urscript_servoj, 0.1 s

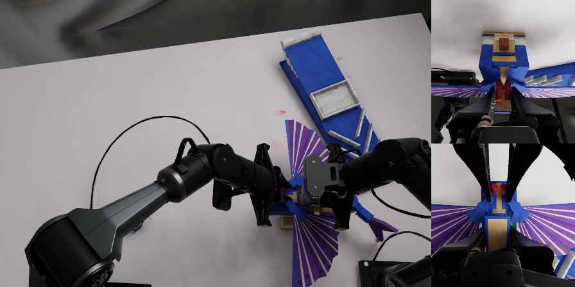R joints 18 67 -41 25 58 -75, 179 -151 149, 4 40 -92, 99 -14 -1, 31. L joints -43 104 -69 -45 42 -105, 190 -88 148, -9 -62 -78, 99 -13 -2, 21. Camera -4 -1 843, 42 6 -91, -8 -99 -10
servoj([0.3089, 1.1749, -0.7204, 0.4347, 1.0158, -1.3086]) # right
rq_move(176) # right
servoj([-0.7575, 1.8078, -1.2017, -0.7790, 0.7370, -1.8289]) # left
rq_move(201) # left

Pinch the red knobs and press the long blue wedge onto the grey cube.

servoj([0.3005, 1.1777, -0.7378, 0.4223, 1.0360, -1.2980]) # right
rq_move(255) # right
rq_move(204) # left
